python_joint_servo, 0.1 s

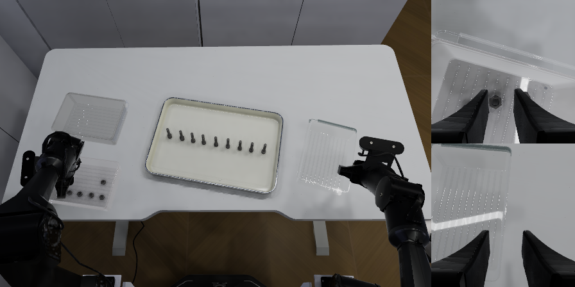R joints -12 67 -39 5 33 -5, 279 -356 121, 56 -12 -82, -21 -98 0, 29. L joints 7 96 -54 30 51 -110, 284 427 43, 2 45 -89, 99 13 9, 23. Camera -14 -14 869, 44 2 -90, 1 -100 -2
right.servo_j([-0.216, 1.165, -0.674, 0.081, 0.573, -0.085])
right.gripper.move(0.029)
left.servo_j([0.130, 1.677, -0.935, 0.524, 0.894, -1.916])
left.gripper.move(0.023)

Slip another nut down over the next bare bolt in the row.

right.gripper.move(0.030)
left.servo_j([0.135, 1.684, -0.940, 0.496, 0.908, -1.921])
left.gripper.move(0.024)
